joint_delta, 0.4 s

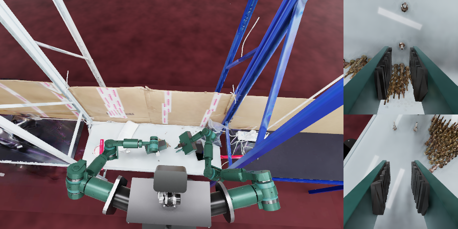R joints -73 114 120 -75 8 99 -116, 342 -36 95, -23 61 -76, 94 35 -1, 23. L joints 38 86 -9 -78 -52 86 73, 326 119 68, 0 -1 -100, -34 94 -1, 19. Camera -93 -2 1517, 46 1 -89, 5 -100 1

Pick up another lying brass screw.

R567494485599351406595501 L504498501501501499498500
